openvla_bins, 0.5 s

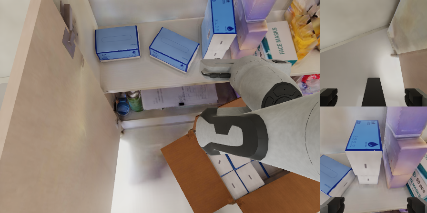R 200 -121 648, 0 -42 91, 100 0 0, 74. L -455 -122 496, -1 28 96, 97 25 -7, 78. Camera 1190, 0 -28 -96

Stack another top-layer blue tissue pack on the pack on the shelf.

done
